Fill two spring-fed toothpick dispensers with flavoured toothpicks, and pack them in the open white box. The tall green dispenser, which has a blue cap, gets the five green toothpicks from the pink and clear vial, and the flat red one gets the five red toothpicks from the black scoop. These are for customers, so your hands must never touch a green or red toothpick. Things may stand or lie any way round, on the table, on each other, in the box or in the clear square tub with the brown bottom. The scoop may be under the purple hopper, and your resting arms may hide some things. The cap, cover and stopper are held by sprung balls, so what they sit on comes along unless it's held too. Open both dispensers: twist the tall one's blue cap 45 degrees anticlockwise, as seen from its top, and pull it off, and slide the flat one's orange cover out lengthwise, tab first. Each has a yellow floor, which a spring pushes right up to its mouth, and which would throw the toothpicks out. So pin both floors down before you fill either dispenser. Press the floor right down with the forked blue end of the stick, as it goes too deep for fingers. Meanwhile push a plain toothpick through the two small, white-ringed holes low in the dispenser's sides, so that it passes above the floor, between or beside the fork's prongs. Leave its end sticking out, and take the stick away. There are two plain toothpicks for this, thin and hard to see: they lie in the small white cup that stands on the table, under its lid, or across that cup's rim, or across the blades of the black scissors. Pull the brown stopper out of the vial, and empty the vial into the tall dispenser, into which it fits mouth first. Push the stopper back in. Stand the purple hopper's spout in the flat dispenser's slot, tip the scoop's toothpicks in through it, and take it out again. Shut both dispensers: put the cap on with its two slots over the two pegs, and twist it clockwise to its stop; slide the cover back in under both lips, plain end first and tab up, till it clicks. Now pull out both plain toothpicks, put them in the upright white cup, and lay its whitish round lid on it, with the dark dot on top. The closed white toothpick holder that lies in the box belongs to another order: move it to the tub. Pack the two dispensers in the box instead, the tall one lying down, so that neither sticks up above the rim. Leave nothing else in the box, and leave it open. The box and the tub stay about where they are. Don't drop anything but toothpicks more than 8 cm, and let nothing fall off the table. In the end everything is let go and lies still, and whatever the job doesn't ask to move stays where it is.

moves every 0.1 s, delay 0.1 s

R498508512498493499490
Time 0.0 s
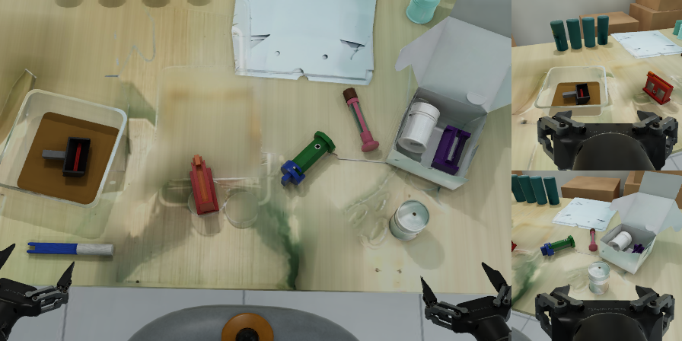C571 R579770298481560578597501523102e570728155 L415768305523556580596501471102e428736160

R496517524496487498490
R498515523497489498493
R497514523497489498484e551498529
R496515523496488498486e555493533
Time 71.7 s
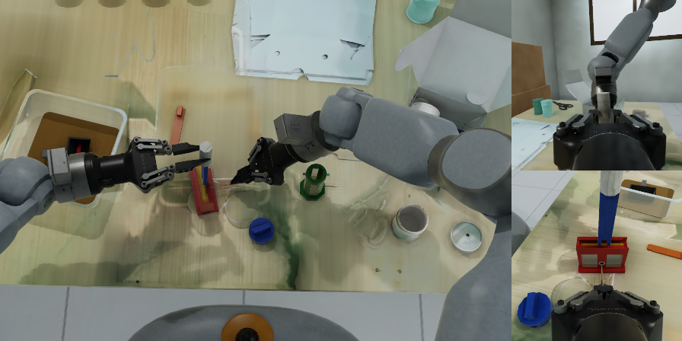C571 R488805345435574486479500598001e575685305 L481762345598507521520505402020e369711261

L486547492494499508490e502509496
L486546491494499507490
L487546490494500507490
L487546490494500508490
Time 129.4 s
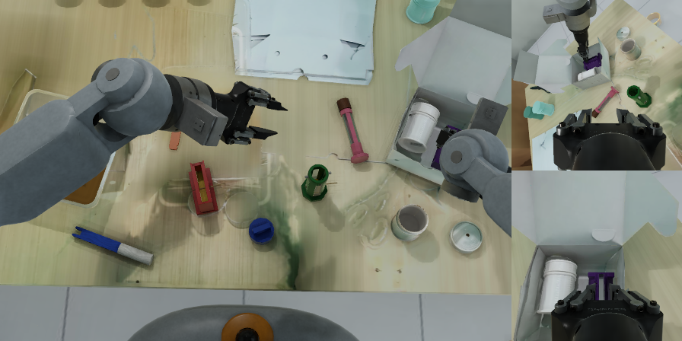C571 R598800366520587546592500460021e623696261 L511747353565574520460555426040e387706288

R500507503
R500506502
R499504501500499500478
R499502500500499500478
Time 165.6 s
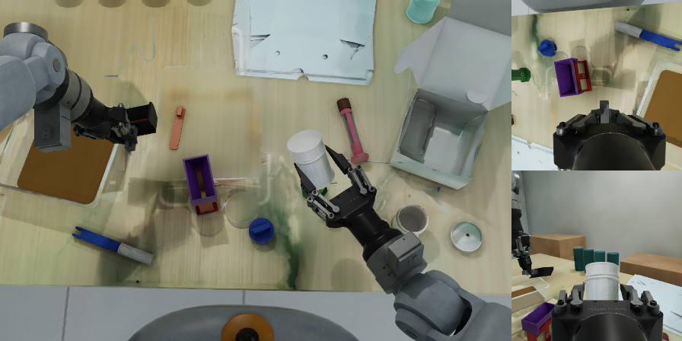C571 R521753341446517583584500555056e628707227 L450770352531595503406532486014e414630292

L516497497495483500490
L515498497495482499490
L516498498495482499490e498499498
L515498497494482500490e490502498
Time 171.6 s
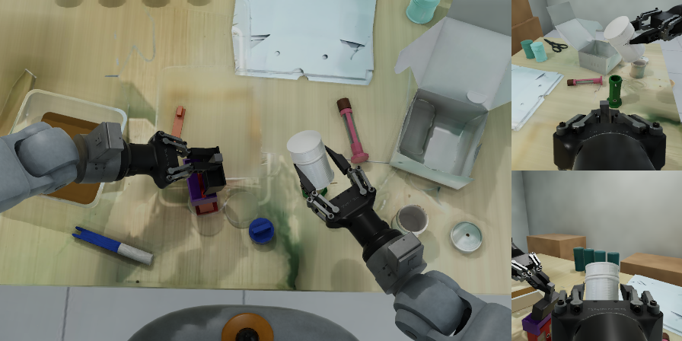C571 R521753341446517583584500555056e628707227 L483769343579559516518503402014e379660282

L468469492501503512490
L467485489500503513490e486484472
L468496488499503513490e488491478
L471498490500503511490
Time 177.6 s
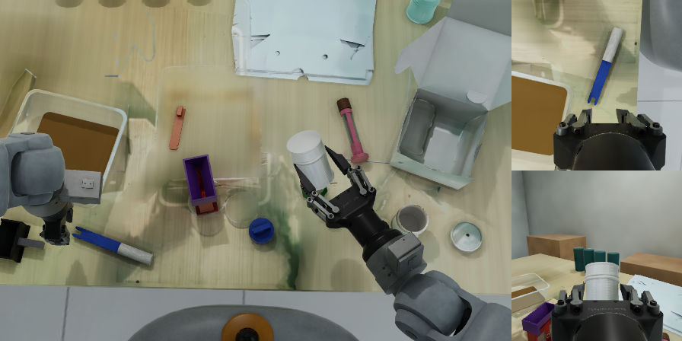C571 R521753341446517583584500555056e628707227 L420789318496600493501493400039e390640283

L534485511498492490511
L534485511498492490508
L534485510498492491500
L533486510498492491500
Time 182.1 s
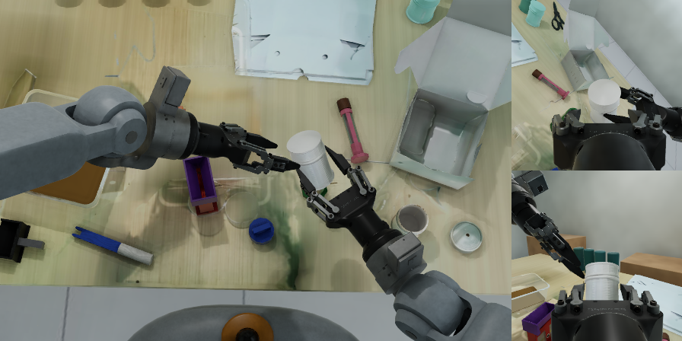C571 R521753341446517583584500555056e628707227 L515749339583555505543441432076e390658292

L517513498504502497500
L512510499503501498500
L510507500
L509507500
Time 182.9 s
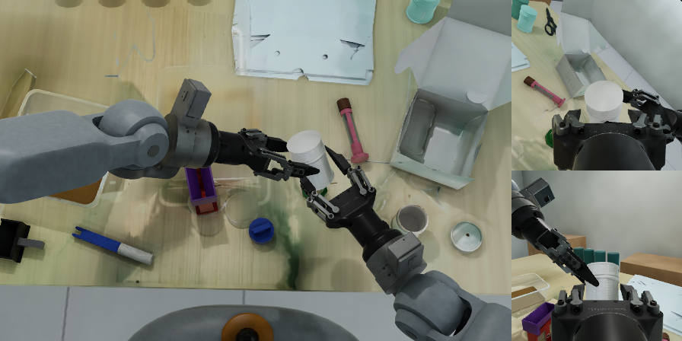C571 R521753341446517583584500555056e628707227 L523755339585552506540442429076e395663297

L506503501e502507503
L505503500
L503503500500501501460
L501502500500501501460
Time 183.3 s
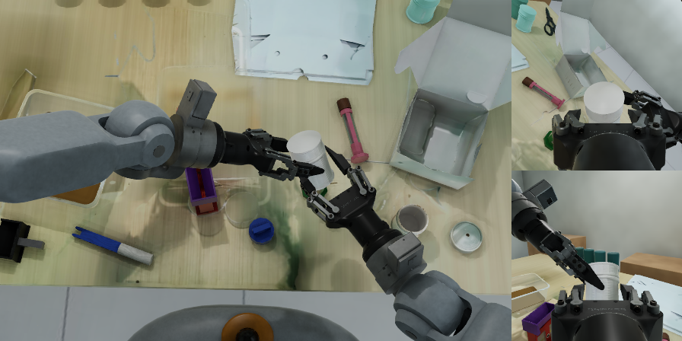C571 R521753341446517583584500555056e628707227 L525756339585552506540442429066e395664298

L500501500500500500460
L500500500500500500460
L500500500500500500460
L500500500500500500460
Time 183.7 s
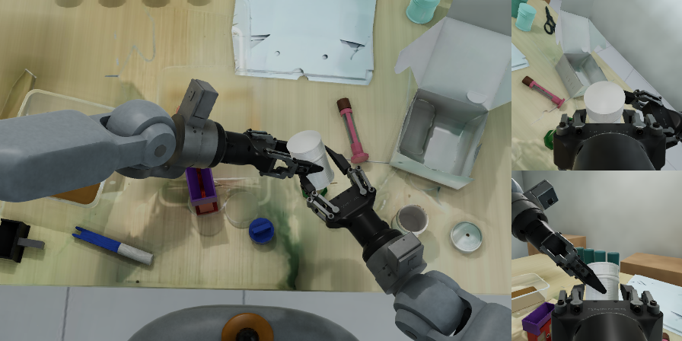C571 R521753341446517583584500555056e628707227 L525756339585553505540442429057e396664298

hold
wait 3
R500500500500500500522
R500500500500500500522
R500500500500500500519
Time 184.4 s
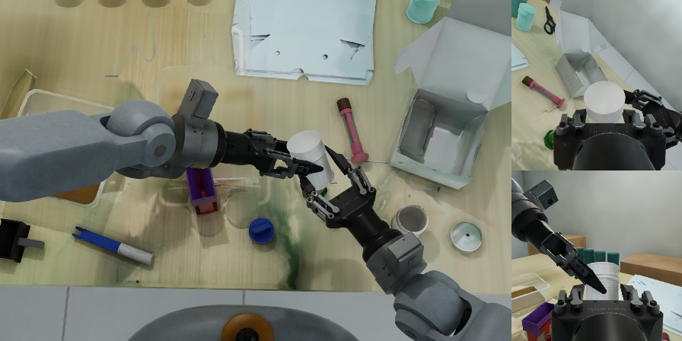C571 R521753341446517583584500555073e628707227 L525756339585553505540442429057e396664298

R500500500500500500506
hold
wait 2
R507498490
R513495480
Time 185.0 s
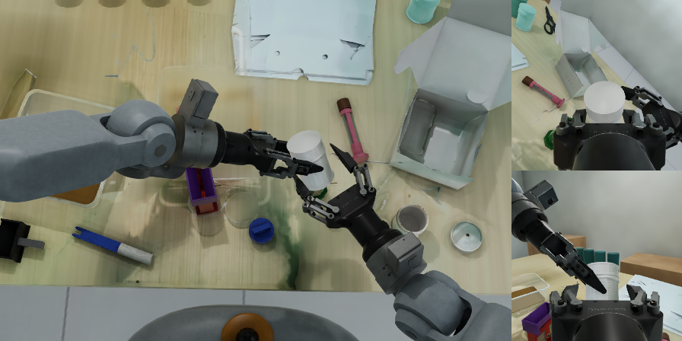C571 R522752340446517583584500555076e629704226 L525756339585552505540442429057e396664298

R516496473
R516497471
R503504483498495497506 L486503503502501501490
R490510496497491495506 L471506505504501502490
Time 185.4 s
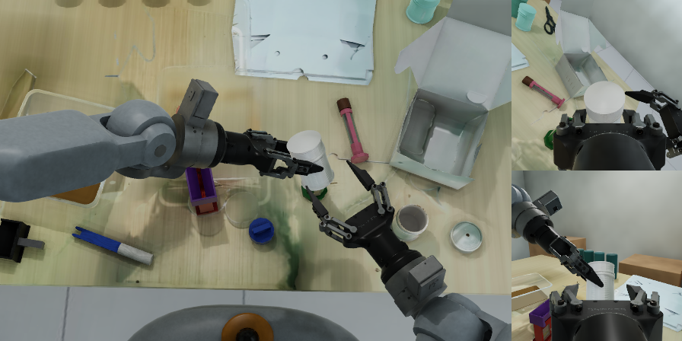C571 R527752330444519581582500557078e632696223 L524756339585552505539443428057e394664297

R487509506498490494505 L462508508505501503490
R493504507500494496500 L475505505503501502490
R493504507500495497500 L476504505503500502490e484505489
R488508505499492496500 L469506506504501503490e480507485
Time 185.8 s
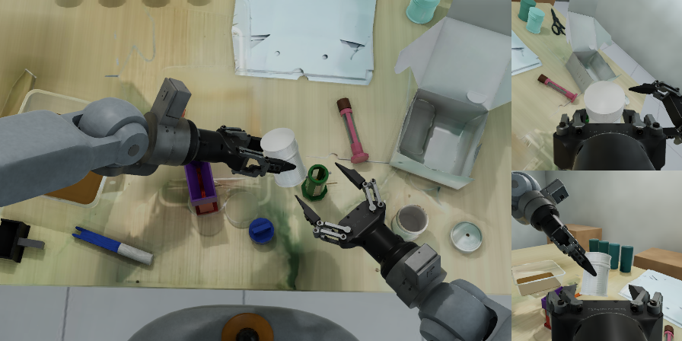C571 R522755331436524573575496566082e631697224 L512758341583555507540449424057e389664293

R487508507499490495500 L463507507504501503490
R493504507500494496500 L478504505502501502490
R493503507500494496506 L476505506503500502490
R488507505498491495506 L469506506504501503490
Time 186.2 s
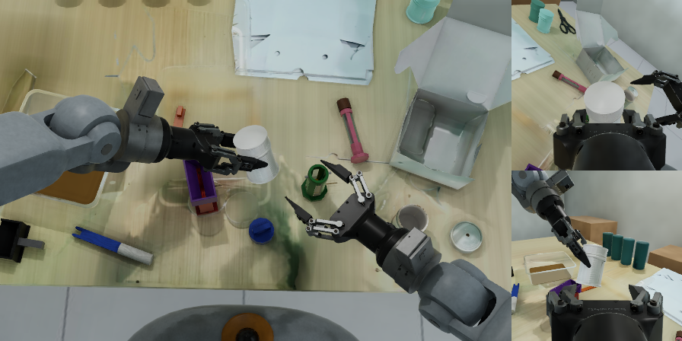C571 R517759332430530565566494575084e630701227 L501760343582557508540454421057e383665287

R487507508499491495505 L461508508504501503490
R492503508500495497500 L475505506503500502490e487507488
R492504507499494497500 L475505507503500502490e486509487
R489508506498491495500 L471505505504501502490
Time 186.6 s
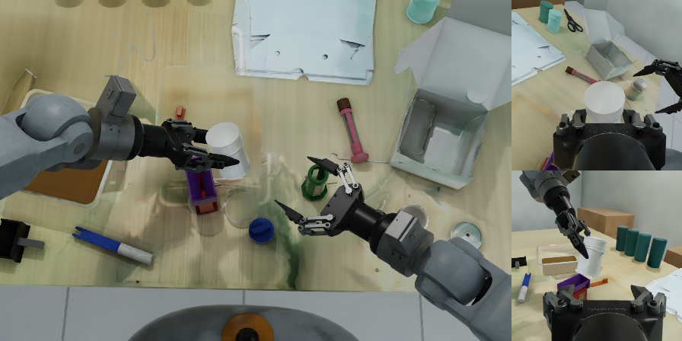C571 R512762333425536555557492582088e629706231 L489762345580560510540460418057e378666283

R487508509499490494500e491521514 L463507508504501503490
R492503507500494497500e493515509 L475505505503500503490
R492503508500495498506 L475505507503500503490
R489509505498492495506 L470505506504502502490
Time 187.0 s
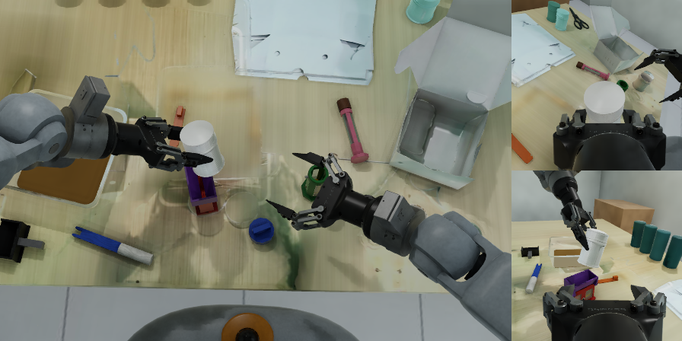C571 R508765335421541546546491588090e626711236 L478764347578562512540465415057e374667278

R486509507498490494500 L461508509505501503490e486510483
R491504507500494497500 L473506506503500503490e489509487
R492505507499494497500 L476504506502500502490
R488509504498491495500 L471505506504501502490
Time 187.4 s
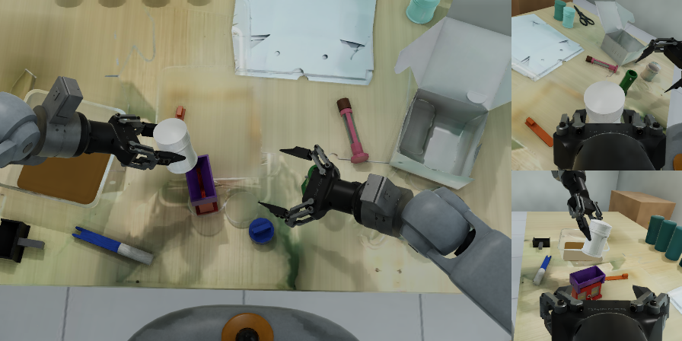C571 R503768336419547535535491593094e622716243 L467766349576564513540471413057e370669273

R486508508499491495500 L461507509505500503490
R491505507499494497500 L474506505503500502490
R492506506499494497507 L475505506503500502490e494507491
R489509506499492495507 L469506506504501503490e493509489
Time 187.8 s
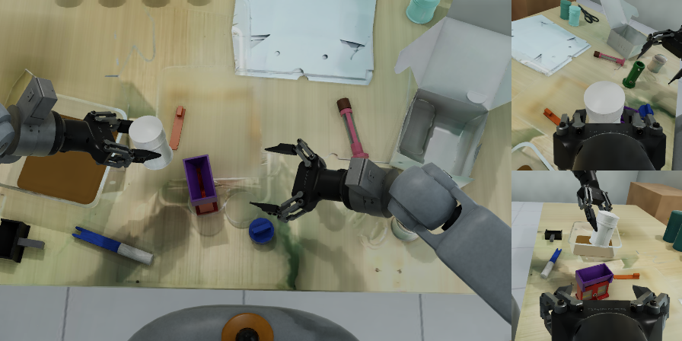C571 R497772338419553523522491597097e618719253 L453769352574566517540478411057e368670269

R485509507498490494505 L461507508504500503490
R491505506499494496500 L476504506503501502490
R492505507499494497500e487506517 L475505506503501502490
R489510505498492495500e483507522 L469507505503501503490
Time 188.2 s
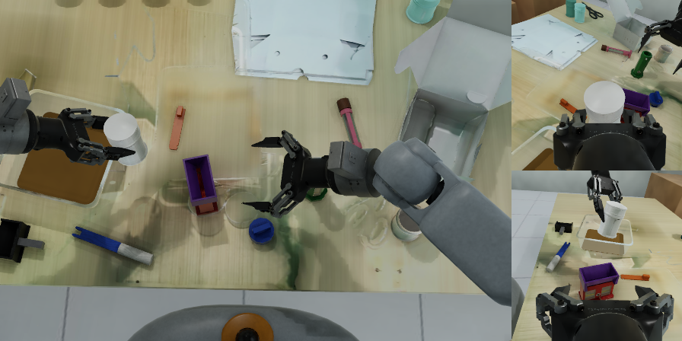C571 R493775339420559512510492599100e612721261 L443770354572567519538484409057e366672266

R485508508498491495500 L460510507504500504490
R491504507499494497500 L473507504503500502490e496508493
R492506507499494496500 L474507504502500502490e496509493
R489509505499491495500 L469506506503501502490
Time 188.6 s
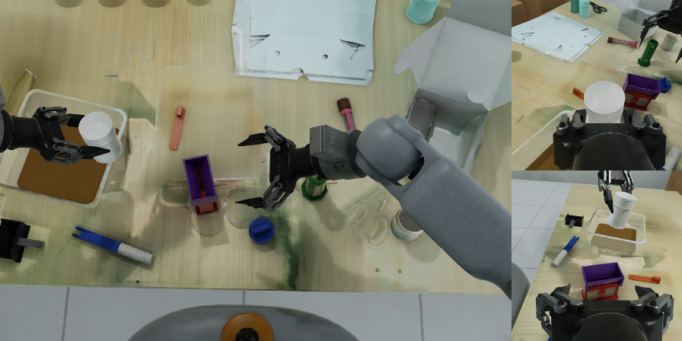C571 R488778340423564502498494600100e605722270 L431773356570568521538489408057e364674264

R484508506498490495500 L462507509505501503490
R491505506499494497500 L473506505503500503490
R491506507499494496500 L474508504502500503490
R490510506498491495500 L470511504503501503490
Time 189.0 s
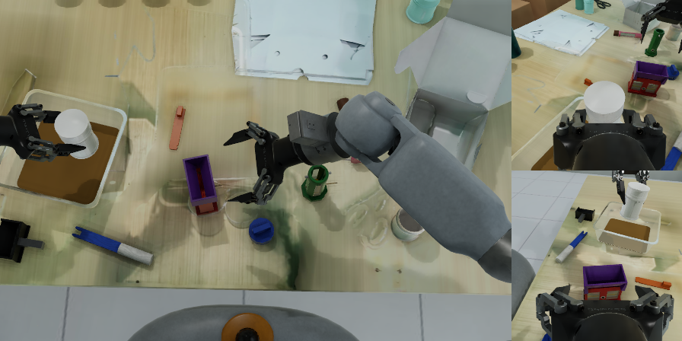C571 R484782341427568492486498599100e597721279 L420774359568569524537496407057e364676263

R484509507499489495500 L462515506504501504490
R492506507500494496500 L475511503502501502490e499510499
R497502504 L485520502501500501490e501513503
R502501502 L490528503502500501490
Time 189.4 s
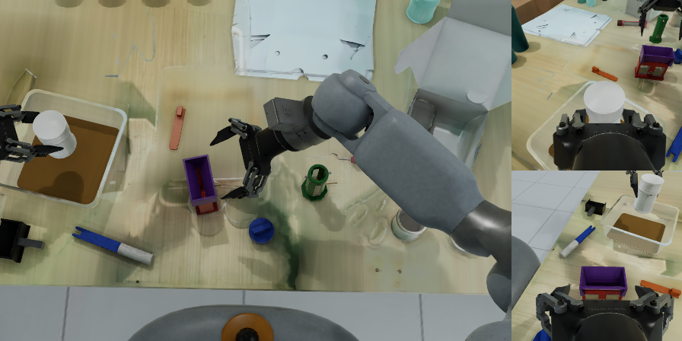C571 R480783343430570486479499598100e592720285 L411779360567569526536500407057e365678265

L492538499
L496538499
L498540498
L498539498
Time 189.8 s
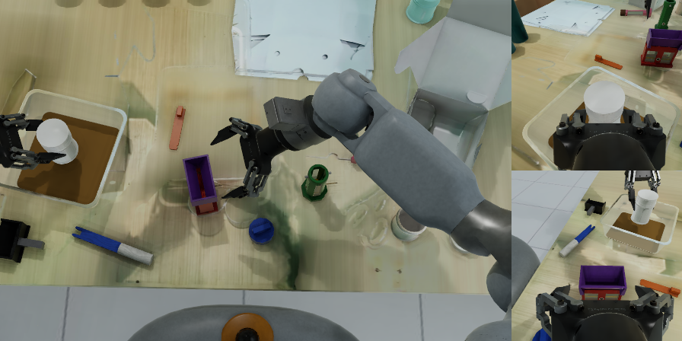C571 R481784343431571486479499598100e592720285 L410793361567570527536501407057e367684269

L497525497499500501516e505517505
L497510498499500501516e500510499
L499500502500499499514
L499501500500500500505
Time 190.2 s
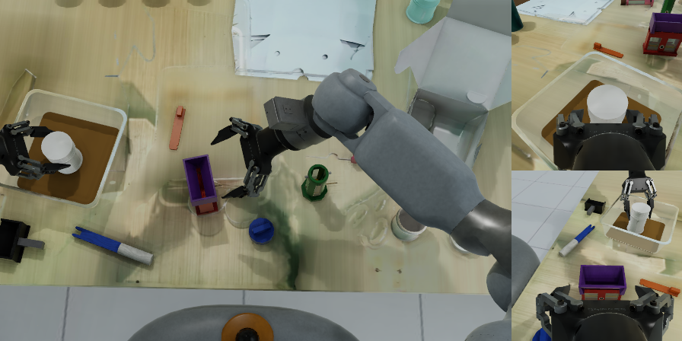C571 R481784343431571486479499598100e592720285 L410799361566570526536501407071e368688271

L499502499
hold
hold
L490490496
L480479492
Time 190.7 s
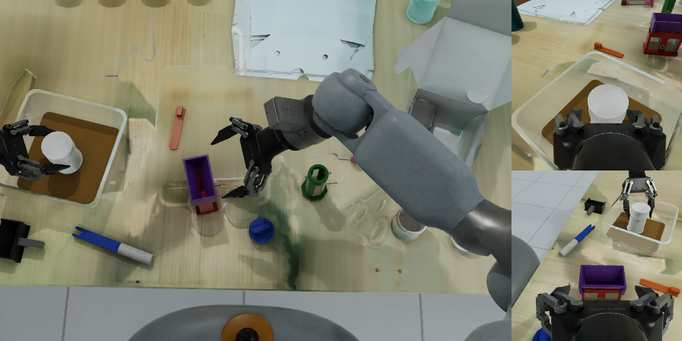C571 R481784343431571486479499598100e592720285 L409798360567570525535501406071e367688269

L474475492
L479478492
L483481493
L485485493
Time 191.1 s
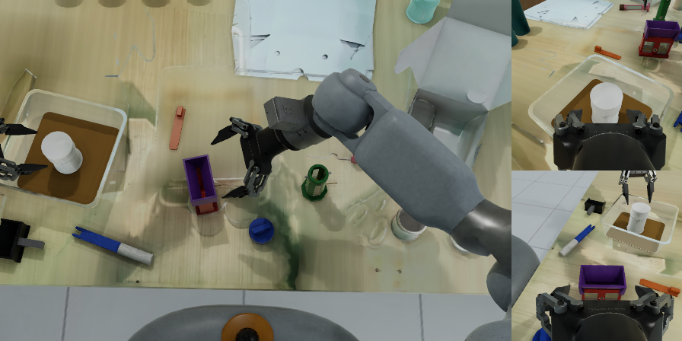C571 R481784343431571486479499598100e592720285 L399788356566570526536501407071e364684264

L487488495
L490490496
L493493497
L499496500
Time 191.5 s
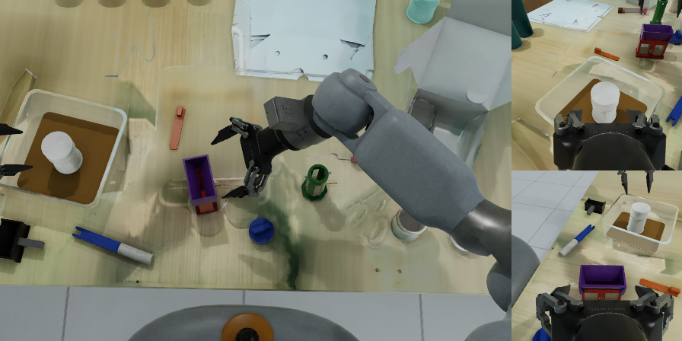C571 R481784343431571486479499598100e592720285 L396784355566570526536501407071e363682261

L505498501
L507499502
L506499502
L506499502
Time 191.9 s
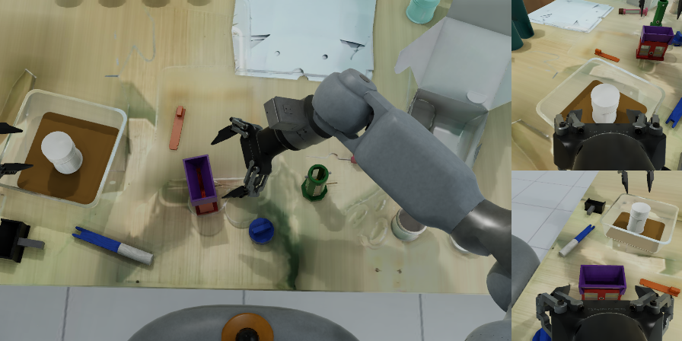C571 R481784343431571486479499598100e592720285 L397784356566570526536501407071e363682261

L507499503
L507499502
L504499501e499504498
Le499504498
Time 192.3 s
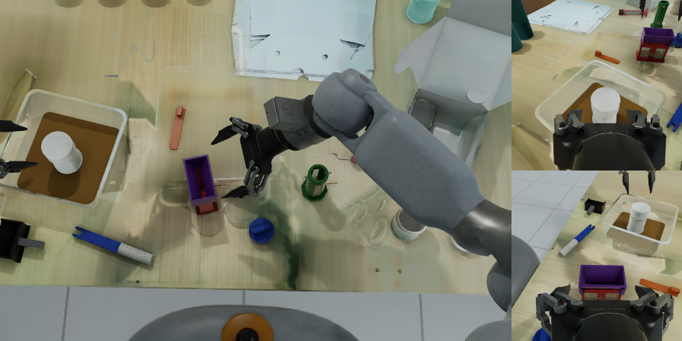C571 R481784343431571486479499598100e592720285 L400783357566571526535501407071e363682261

hold
hold
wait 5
R493506499
R487512498
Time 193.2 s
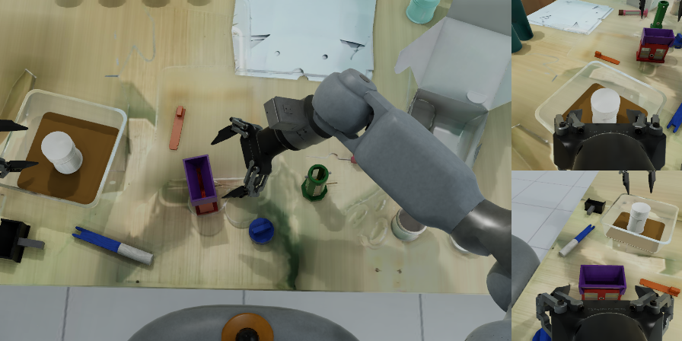C571 R480785343431571486479498598100e591720286 L399783356566570526536501407071e363683260

R484514496
R488512495
R491509497
R491508497499500501500
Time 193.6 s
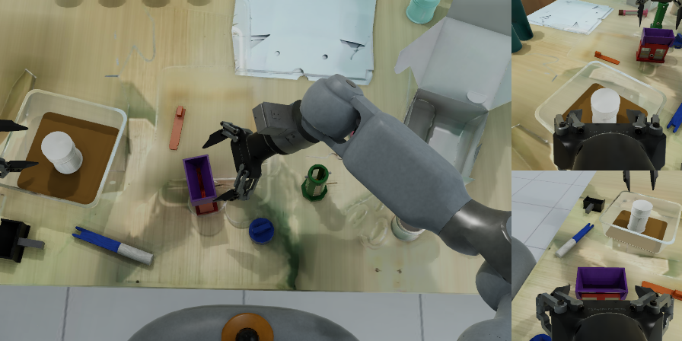C571 R476788343431571486479499598100e588722286 L399783356566570526536501407071e363683260

R492507497
R493507497
R493506497
R493506497
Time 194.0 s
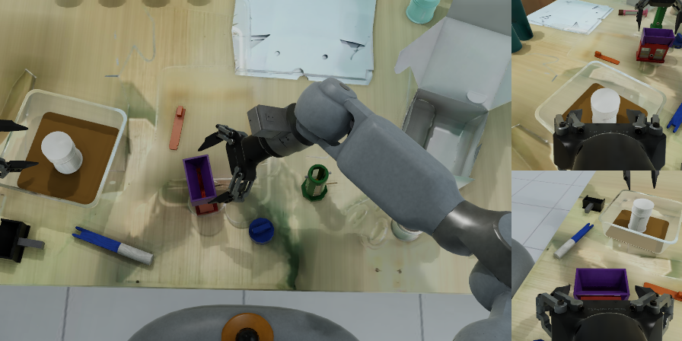C571 R474790342431571486479499598100e586723286 L399783356566570526536501407071e363683260

R494505497
R495504497
R496503498500500500460
R497502498500500500460
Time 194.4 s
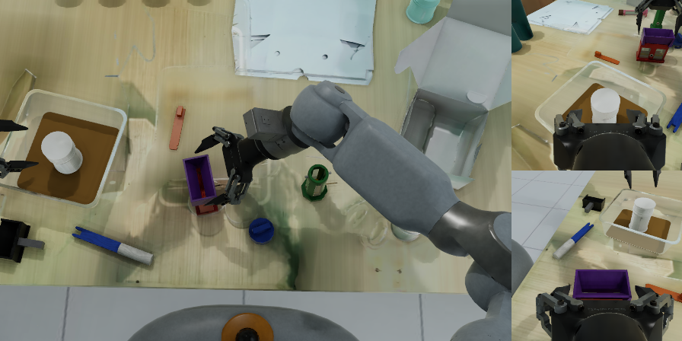C571 R472792342431571486479499598092e586724287 L399783356566570526536501407071e363683260

R498501498500500501460
R499501498500500501460
R499501498500500500460
R498501498500500500460
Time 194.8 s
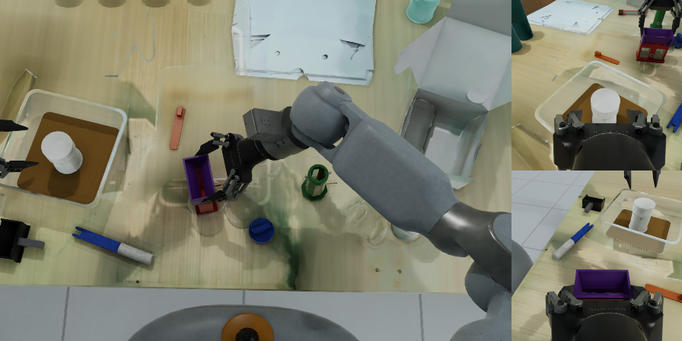C571 R472792342430570486480499598084e586724286 L399783356566570526536501407071e363683260

R498501498
R498501498
R498501498
R498501498
R499501498
R499501498
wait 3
R500500499 L514496495
R500499499 L527491490
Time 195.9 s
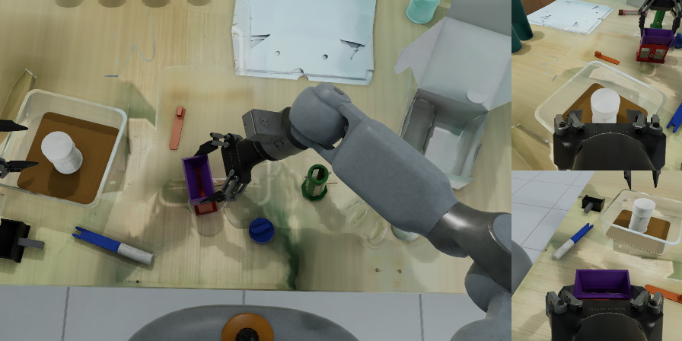C571 R472792342430570486480499598084e586724286 L400783356565571526536501407071e362682259

R500498499 L537486488
R500498499 L526490491
R500496500 L526494491500501499490
R500495501 L530498489500500500490
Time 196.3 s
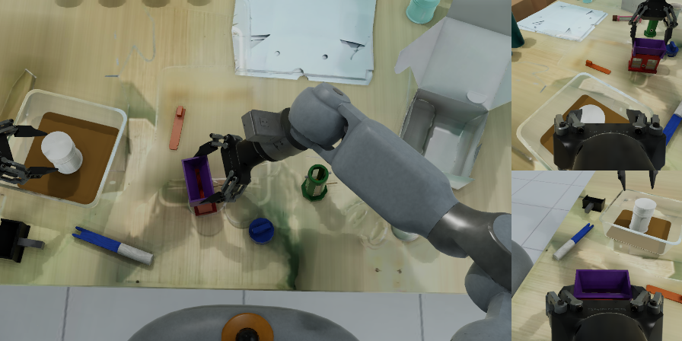C571 R472792341431571486480499598084e586724286 L411780352566571526536501407069e360681254

R500494501 L538497486500501499492
R501495502 L527498489e497504491
R501491502 L525500490500501500488e498506492
R500488503 L530501490500500500489
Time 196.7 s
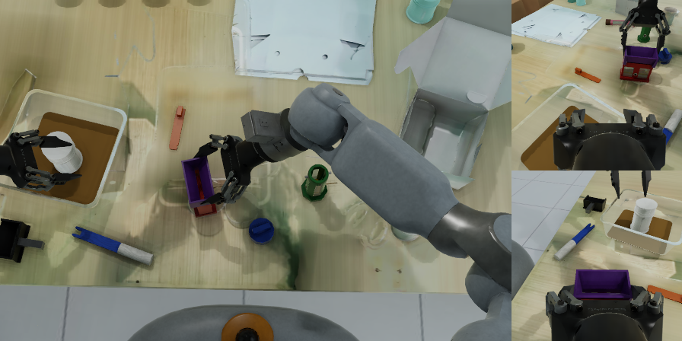C571 R472791340431571486479500598084e586724286 L422780348566571526536501407059e359681251

R500486503 L539500486500501499492
R500488504 L526500489
R507490512500502501490 L525501489
R513491521500504500490 L529503489
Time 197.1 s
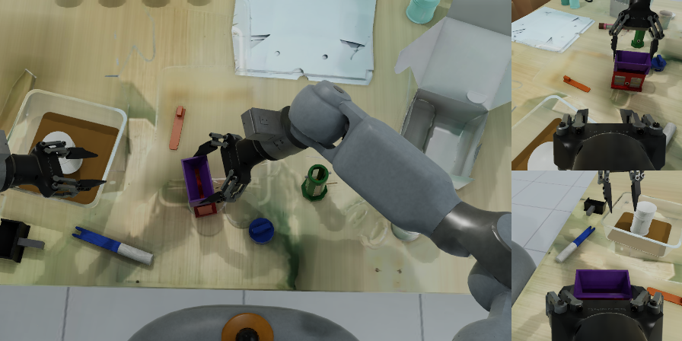C571 R473788342430570486480500598084e587723286 L435780343566571526536501407051e359682250

R518491528501506500490 L538503484
R513493521501505500490 L526503488
R515499524501505500490 L526503487500501499489
R518504529501506500490 L530505488500500500489
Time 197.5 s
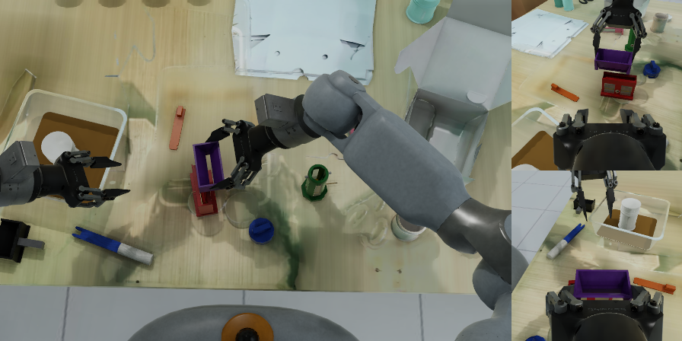C571 R479789350430571491487500599084e588722286 L445781339566570527536502407046e359683250

R523506535501508500490 L538505482499501500492
R515502525500506501490e498504499 L527503487e501508503
R515502525500506501490e496504500 L526503488e501510503
R516504527500506501490 L530504489
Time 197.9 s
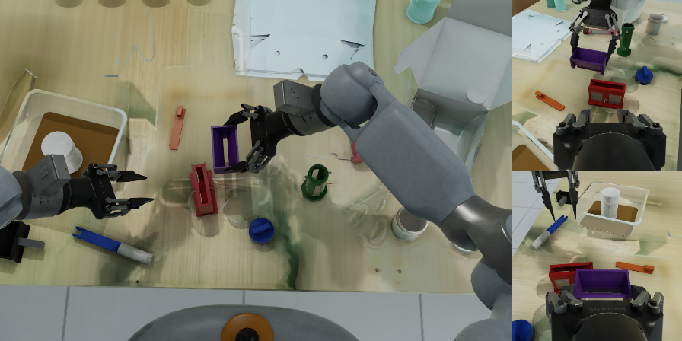C571 R485791359429571497495500600084e587723287 L456783335565571526536501407041e360685252

R523508532500508500490 L538504485
R516504524500505500490 L527503488
R515502525501505500490 L526503489499501499491
R517502529501506501490 L529506488500500499491
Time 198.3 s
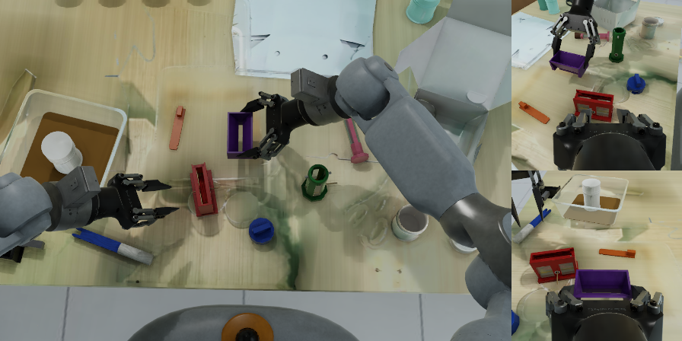C571 R492795368430571501502500600084e585723287 L467785331566570527536501407036e361687256

R523505534501508500490 L538506483500501499494
R516502525501506500490 L525505486
R513502523501505501490 L525506487e505513509
R514504525501505501490 L528510489e508517512
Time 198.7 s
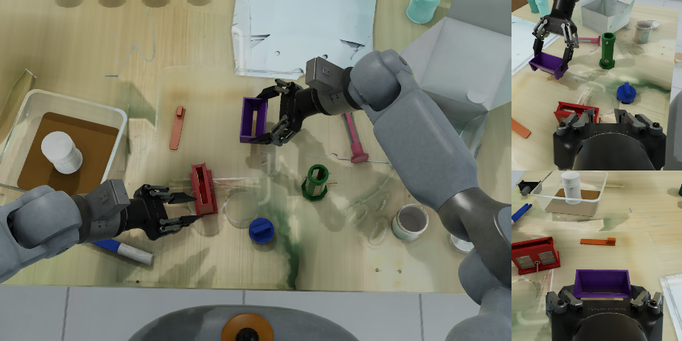C571 R497798376430571506509500600084e583723289 L476787327566571527536501407033e363690260

R518507527500506500490 L536509485
R513503521500505500490 L525506489
R506501512 L519507491
R502500507 L517509494
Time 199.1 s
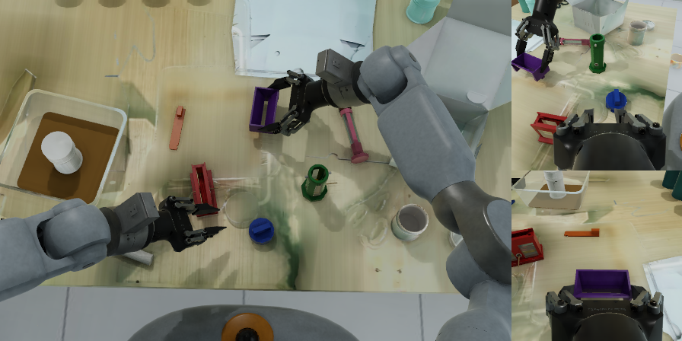C571 R503802382431571510515501599084e579723291 L487790323566570526536501407033e366695265

R500501505 L517509492
R500501504 L513508493
R500501503 L510507494
R501501503 L509506495
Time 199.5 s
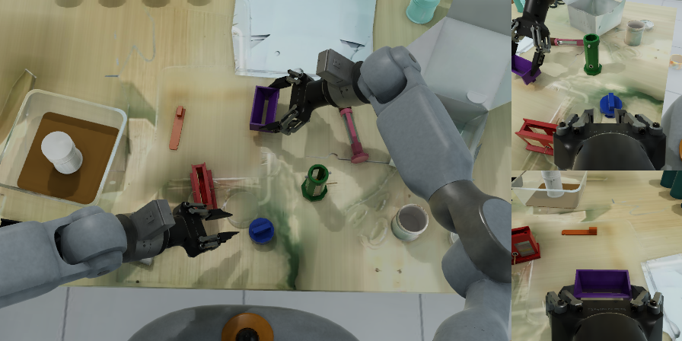C571 R502803383430571510515500599084e578723291 L492792321566570526535501407033e368698268

R501501503 L507505496
R501500502 L505505496e502508501
R500500502 L505505497e502508500
R500500502 L506503498
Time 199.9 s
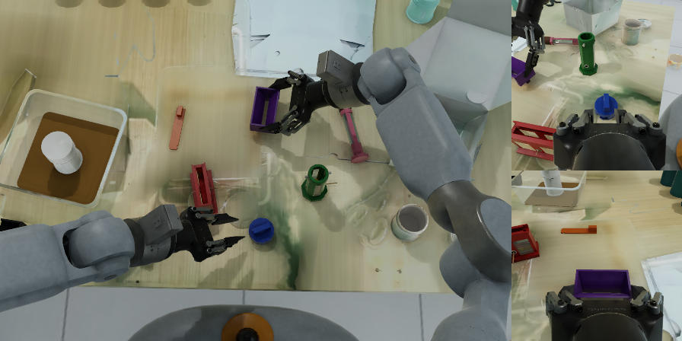C571 R502804383430571510515500599084e577723291 L494794319566570526535501406033e370700269

R500500502 L506503499
R501500502 L504502499
R501500502501500500516 L502501500
R501500502500500500516
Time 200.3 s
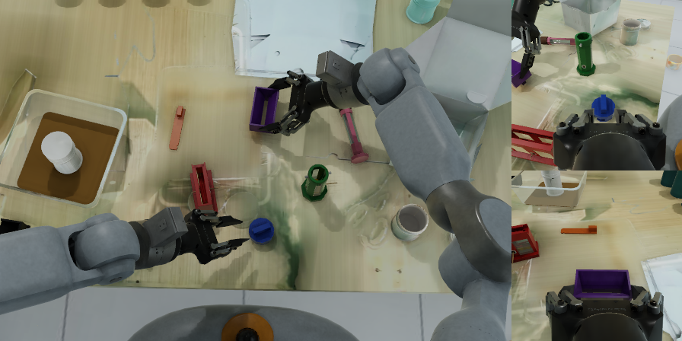C571 R502804383430571511515500599084e577724291 L496795319566570526535501406033e370701270

R502500501500500500514
R501498502500500500505
R501497503
R501497503
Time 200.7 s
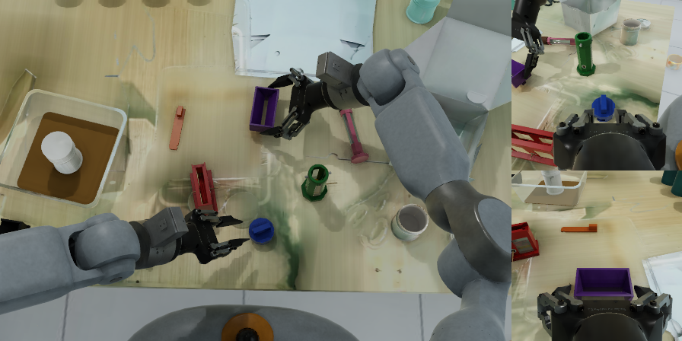C571 R502805383430571510515501599098e577724291 L496795319566570526535501406033e370701270

R501496503
R500496503
R500496503
R500496503
R500496503
R500496503
R500496502
R500497502
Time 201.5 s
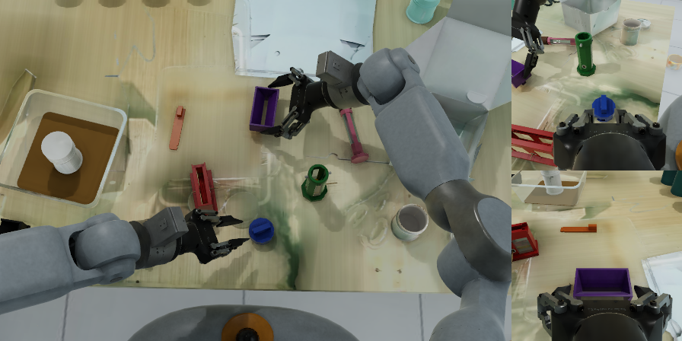C571 R502805383431571510515500599098e577723292 L496795319566570526535501406033e370701270

R501498501
Re500503498
hold
hold
